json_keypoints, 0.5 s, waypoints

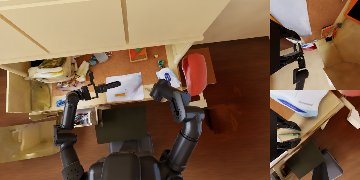R 434 -270 13, 0 1 -100, -76 65 0, 31. L 531 -1 148, 22 -95 -22, -34 -28 90, 49. Camera 279 -84 1187, 18 -2 -98, -13 -99 0
{"right": {"points": [433.1, -270.3, 133.1, 453.2, -286.2, 13.1, 414.1, -253.1, 13.1]}, "left": {"points": [504.8, 112.9, 174.7, 518.9, -11.1, 179.6, 542.4, 8.5, 117.4]}}

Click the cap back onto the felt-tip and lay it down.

{"right": {"points": [431.5, -271.4, 145.0, 454.2, -287.2, 25.2, 413.3, -252.3, 24.9]}, "left": {"points": [505.0, 112.8, 174.9, 518.9, -11.3, 179.9, 542.5, 8.4, 117.4]}}
